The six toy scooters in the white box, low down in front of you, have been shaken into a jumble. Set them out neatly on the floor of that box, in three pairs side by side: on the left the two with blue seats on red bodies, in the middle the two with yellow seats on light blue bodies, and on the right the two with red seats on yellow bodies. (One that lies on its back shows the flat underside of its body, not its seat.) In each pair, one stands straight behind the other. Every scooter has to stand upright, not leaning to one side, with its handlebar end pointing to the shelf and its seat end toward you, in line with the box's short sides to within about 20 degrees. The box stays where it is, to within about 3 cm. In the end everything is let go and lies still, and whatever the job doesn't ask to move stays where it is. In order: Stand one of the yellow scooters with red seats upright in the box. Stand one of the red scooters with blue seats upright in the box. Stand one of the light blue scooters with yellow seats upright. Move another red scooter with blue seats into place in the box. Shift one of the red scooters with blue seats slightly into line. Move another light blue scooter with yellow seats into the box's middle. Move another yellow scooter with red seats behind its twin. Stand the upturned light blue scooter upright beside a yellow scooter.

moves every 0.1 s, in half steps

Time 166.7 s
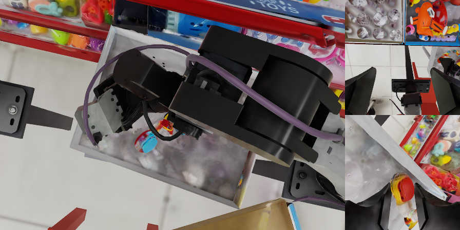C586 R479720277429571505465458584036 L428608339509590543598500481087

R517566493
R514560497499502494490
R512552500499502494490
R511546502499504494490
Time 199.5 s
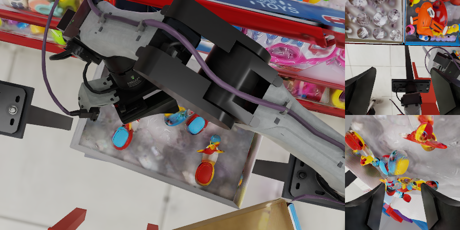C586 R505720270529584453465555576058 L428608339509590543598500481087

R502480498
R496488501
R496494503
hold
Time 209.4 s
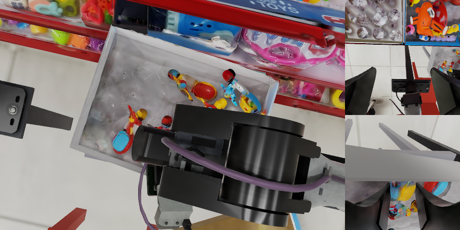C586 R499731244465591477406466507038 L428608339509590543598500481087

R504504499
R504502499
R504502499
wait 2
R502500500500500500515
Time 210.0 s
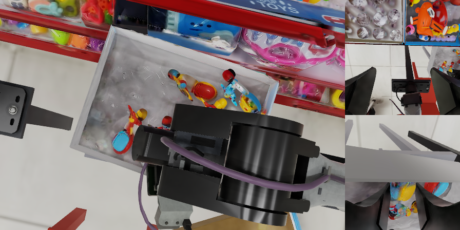C586 R499731244465591477406466507038 L428608339509590543598500481087

R502500500500500500515
R502500500500500500514
hold
hold
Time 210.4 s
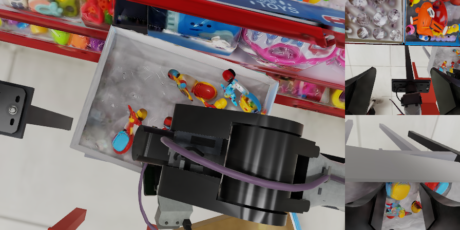C586 R499731244465591477406466507052 L428608339509590543598500481087

hold
hold
R496486501501500504500
R492472503501500508500
R504452501501500506500
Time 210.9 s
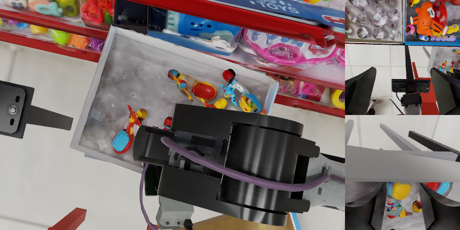C586 R500731244465591477406466507052 L428608339509590543598500481087

R511430502501500506500
R518410507500508502500
R533408512497516496500
R557438534487554482500
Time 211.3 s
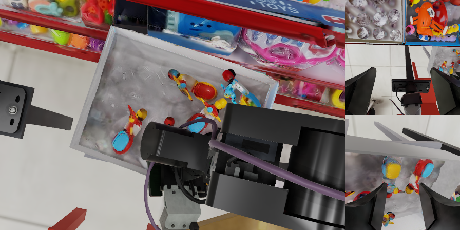C586 R501717246460589479409462513052 L428608339509590543598500481087

R581472552474590470500
R601500555467610461500
R610508547464614458500
R586506535474584468500
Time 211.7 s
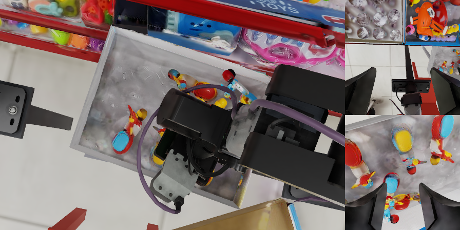C586 R513717255464592484423480561052 L428608339509590543598500481087

R560506528486556478500
R535502514496528487500
R525500506498514490500
R520500500500506490500
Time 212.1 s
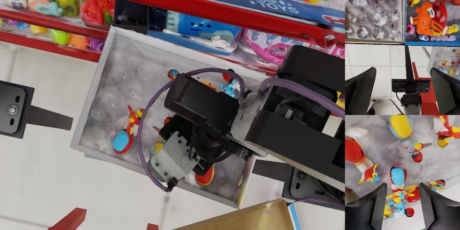C586 R517718258464592485434486574052 L428608339509590543598500481087

R520500500501504492500
R520500500501502492500
R520500500501502492500
R518498499501502492500
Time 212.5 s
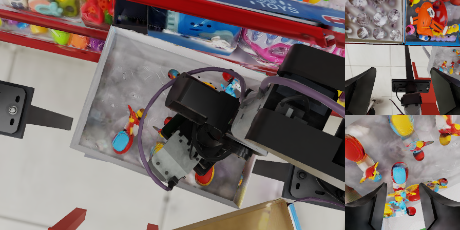C586 R518718258466593485434488574052 L428608339509590543598500481087

R512498500501502494500
R506496501
R498494502
R494494503
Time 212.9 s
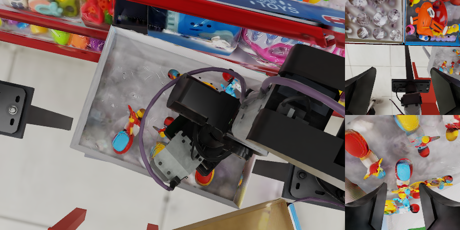C586 R520718258469594485435490575052 L428608339509590543598500481087

R494496501
R496498501
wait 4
R505502503503512493500
R513502506505526485500
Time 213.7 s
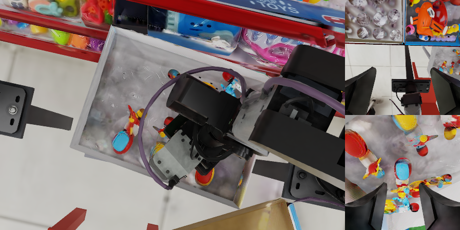C586 R520718258469594487437490577052 L428608339509590543598500481087

R498500513512542488500
R480496514517550491500
R470494514516542497500
R462492515513532502500
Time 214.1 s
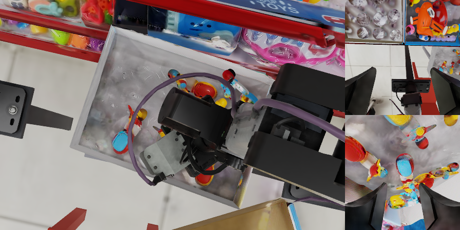C586 R521718258474597497451489587052 L428608339509590543598500481087

R470508514509520504500
R474526513505508505500
R480548512
R480568512
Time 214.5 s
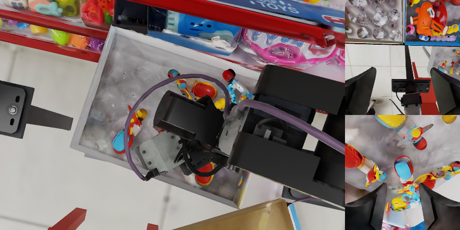C586 R521721258476597499456490589052 L428608339509590543598500481087

R478566514503500504500
R472558515503500506500
R474542515503500508500
R484536511503500504500
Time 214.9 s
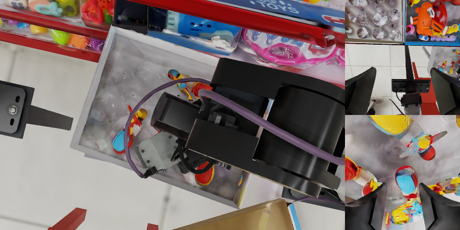C586 R520729258478597499456491589052 L428608339509590543598500481087

R490526510
R490518510
R490514510
R490514510
R490514510
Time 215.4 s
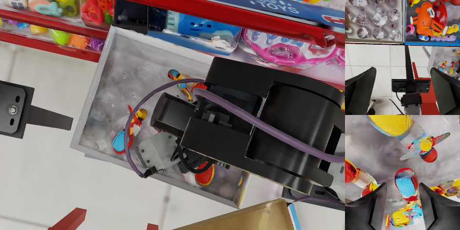C586 R520730258478598499456491589052 L428608339509590543598500481087

R490514510
R491510508
R493506505
R496502503
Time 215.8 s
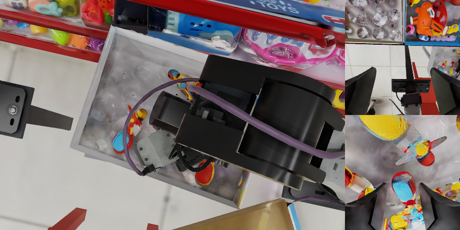C586 R519732259477597499457490590052 L428608339509590543598500481087

hold
hold
hold
hold
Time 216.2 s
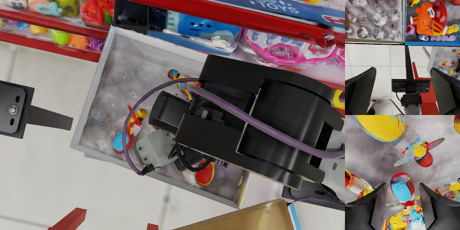C586 R519732259476597500457490589052 L428608339509590543598500481087

R502502500500500500460
R502500500500500500460
R502500500500500500463
R502500500500500500464
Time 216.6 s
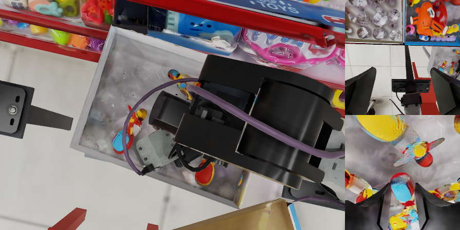C586 R519732259476597500456489589037 L428608339509590543598500481087

R502500500500500500464
R498488500
R494474501500500502490
R500454498500498500490
R504432497500496498490
R494408501500486498490
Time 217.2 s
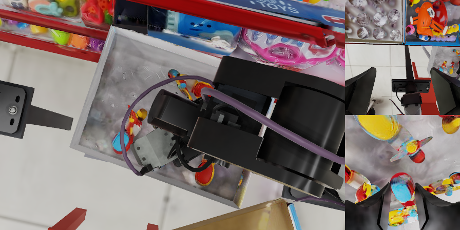C586 R517726260474596501456487589037 L428608339509590543598500481087

R489398506499476496490
R455416531499468496490
R422436551499464496490
R396464564499458496490
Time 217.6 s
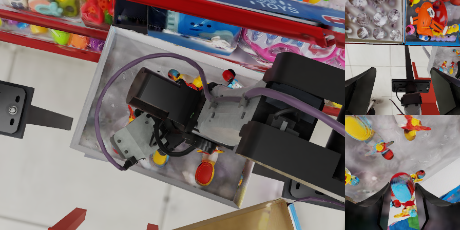C586 R504713270470595503446480582037 L428608339509590543598500481087

R397484559497454492490
R421520545494454487490
R433540535494454487490
R458546518492464489490
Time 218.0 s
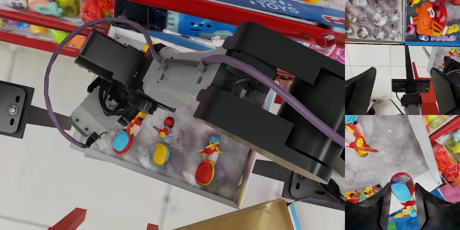C586 R486715282470595500431478568037 L428608339509590543598500481087

R477544506493474493490
R495528493493484495490
R502512487491490496490
R497500486492494499490
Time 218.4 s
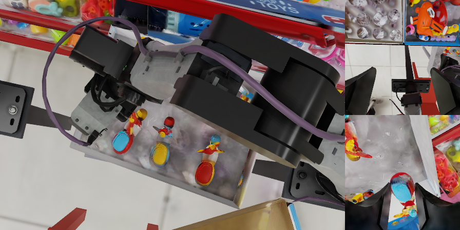C586 R485720283472596498425479563037 L428608339509590543598500481087

R496494489492496499490
R498496488492496499490
R498496488494498499490
R498496490494498499490
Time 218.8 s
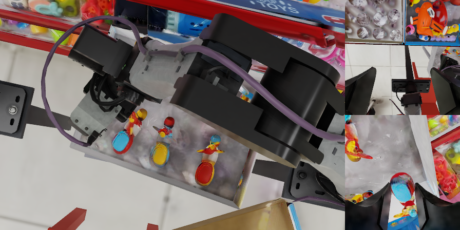C586 R484720283472596496424480562037 L428608339509590543598500481087

R499498492
R499498494
R499498496
hold
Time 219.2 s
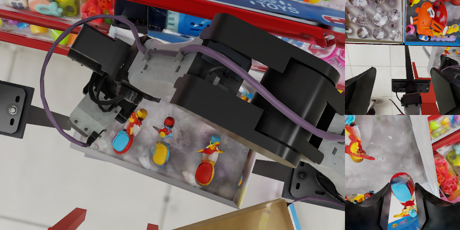C586 R484720282472596494424482562037 L428608339509590543598500481087

hold
hold
hold
R502512498497500496490
R504526497493502493490
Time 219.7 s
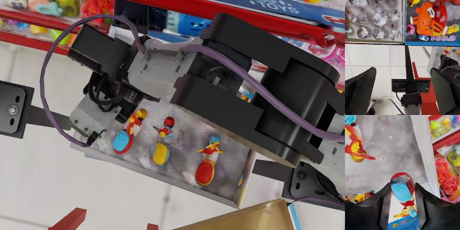C586 R484720282473596494424482562037 L428608339509590543598500481087

R500542500493502493490
R500556502493502493490
R506556501495502495490
R507550503
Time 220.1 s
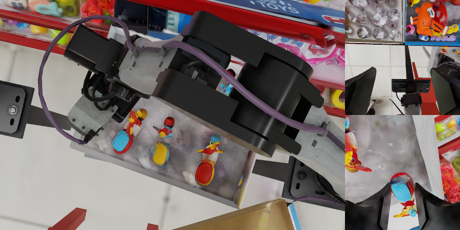C586 R484728282476597491423487563037 L428608339509590543598500481087

R507536503
R503526504500502500490
R497516507
R493510507
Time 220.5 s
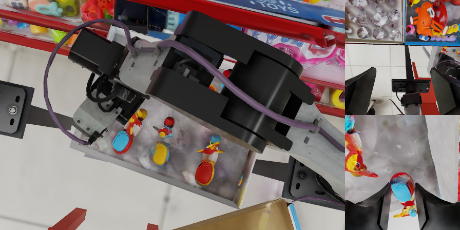C586 R485731281478597490423490563037 L428608339509590543598500481087

R492508510
R493506507
R493508507
R495508507
R495506507
R495504507
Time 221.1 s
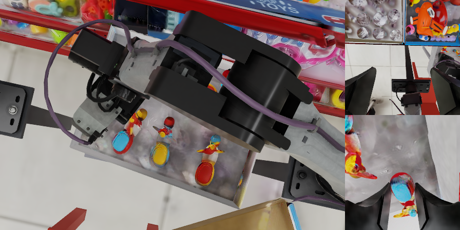C586 R485732281478597490423489563037 L428608339509590543598500481087

R495502507
R498502502
R500502500
hold
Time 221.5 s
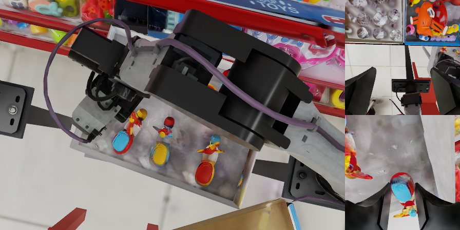C586 R485732282477597491424488563037 L428608339509590543598500481087

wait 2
R502500498500500498517
R502500498500500500517
R502500500500500500515
hold
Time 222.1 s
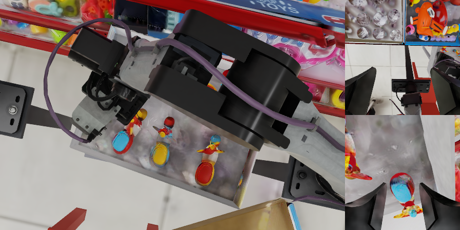C586 R484732282477597491424488563053 L428608339509590543598500481087

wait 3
R490482502501500506500
R477464506504500513500
R470432489500498520500
R463400474495496527500
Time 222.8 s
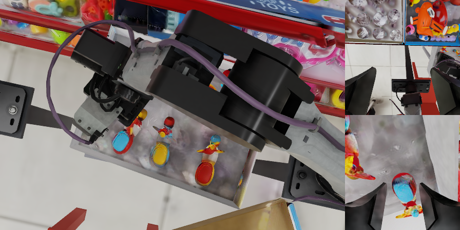C586 R485730281475596490424487563053 L428608339509590543598500481087

R450390426486490535500
R440400385479486542500
R453432352472480538500
R467454341469478530500
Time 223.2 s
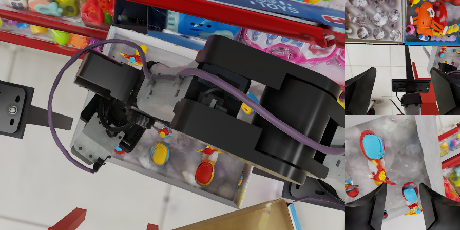C586 R482721264464591478421483559053 L428608339509590543598500481087

R494468377474486513500
R514470410480490502500
R506468452488496500500
R497468474492498503500
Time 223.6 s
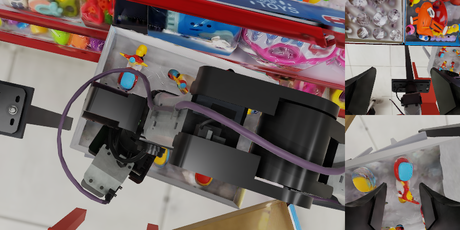C586 R485721252466588468418489556053 L428608339509590543598500481087

R491470485495500505500
R491470485497500505500
R492470487
R492470487
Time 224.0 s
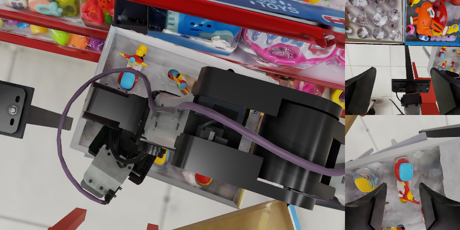C586 R485720251465588468419488557053 L428608339509590543598500481087

R490474490
R496486491
R505498493
R509504494
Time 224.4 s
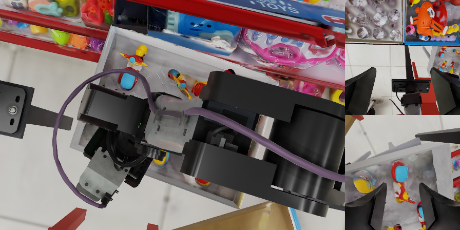C586 R483717250463587467419487557053 L428608339509590543598500481087

R508504497
R506502499
hold
hold
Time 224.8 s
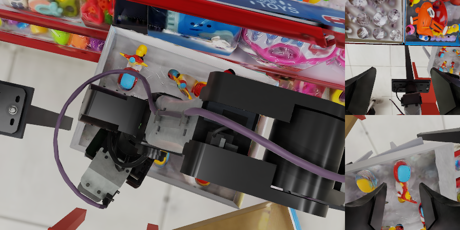C586 R484717250464587467419488557053 L428608339509590543598500481087

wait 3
R494514501502498502500
R486528503505498503500
R484548503
R484572503504496501500
R483578507
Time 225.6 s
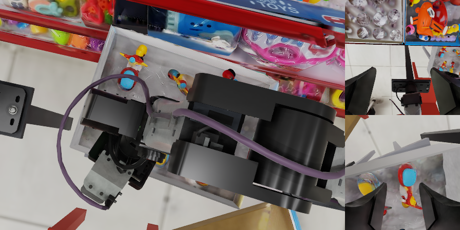C586 R485723249467588466418491556053 L428608339509590543598500481087

R476568513505498503500
R474548513505498505500
R480542512
R488532510
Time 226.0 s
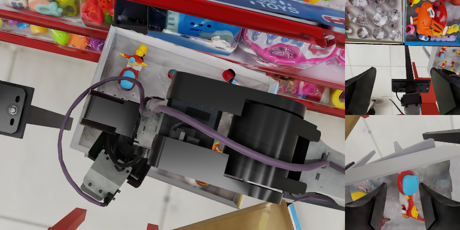C586 R484728249467588465418491556053 L428608339509590543598500481087

R487526508
R487522508
R488522510
R488522510
R487522508
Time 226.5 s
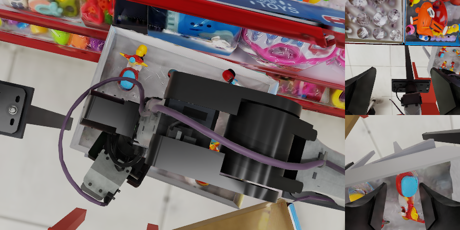C586 R484730249467588466418491556053 L428608339509590543598500481087

R489518508
R491510508
R491502508
R495500507
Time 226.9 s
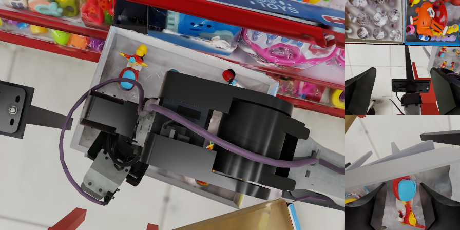C586 R483731249466588466417489555053 L428608339509590543598500481087

R499502504
R503502504
R502502502
hold
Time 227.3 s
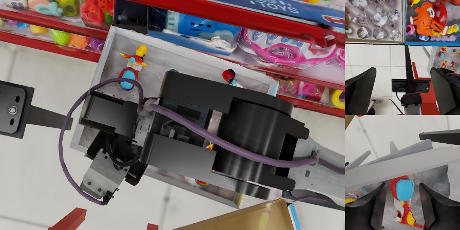C586 R482731250465588467417488555053 L428608339509590543598500481087

hold
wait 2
R504500499498502498460
R504500499498502498460
R504500499498502498464
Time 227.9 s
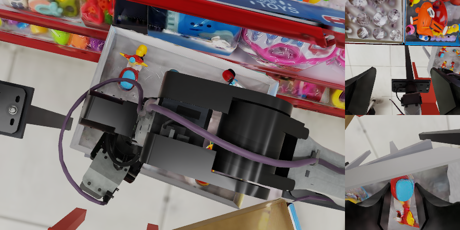C586 R482731250465588467417488555037 L428608339509590543598500481087

R504500497498500498464
R504500497498500498464
R488486500501500506490
R474474505504498511490
R480450502502496510490
R486428499501494508490
R480418502499484508490
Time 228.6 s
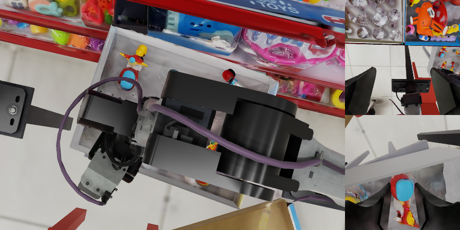C586 R481728251464587467417486554037 L428608339509590543598500481087

R476420502497474507490
R470440503494468503490
R463452509494468503490
R479464510493476497490
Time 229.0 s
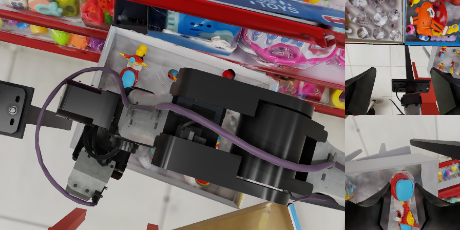C586 R473720252465586464411482543037 L428608339509590543598500481087

R509480503492482489490
R529494493489488486490
R532500488489492486490
R526502489490496490490
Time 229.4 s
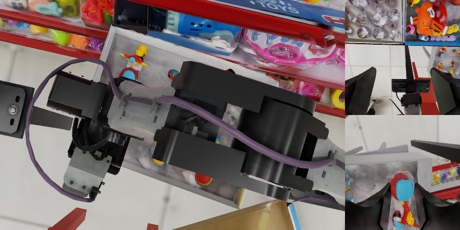C586 R473719253470587461409486538037 L428608339509590543598500481087

R517500491493498493490
R513498494493498495490
R509498494493498497490
R507498495495498497490
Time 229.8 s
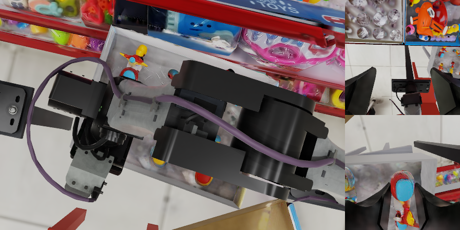C586 R475719253472587459408488538037 L428608339509590543598500481087

R506498497
R504498497
hold
hold
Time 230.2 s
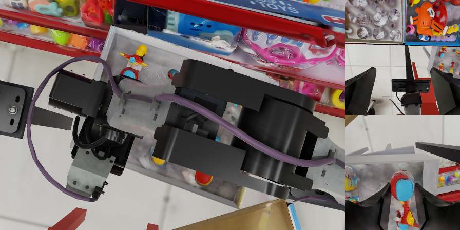C586 R475719252473587458408489537037 L428608339509590543598500481087

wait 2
R489512506503504508490
R481524509504506513490
R483540509505508515490
R491550506504508513490
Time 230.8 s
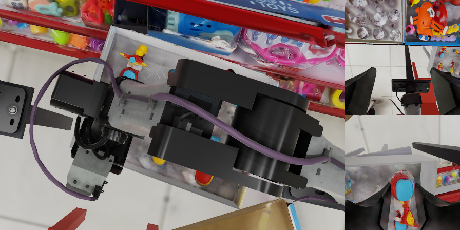C586 R474722253470586459408486538037 L428608339509590543598500481087

R500552502504506509490
R500552502503506506490
R500540502501504504490
R502532502
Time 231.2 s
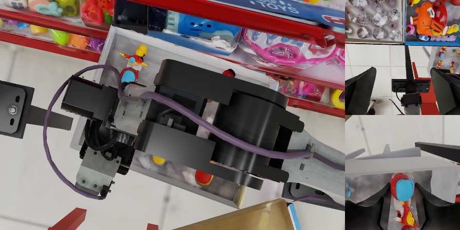C586 R477730252471586459408487538037 L428608339509590543598500481087

R496516503
R491506504503504506490
R491504504503504506490
R491504504503504504490
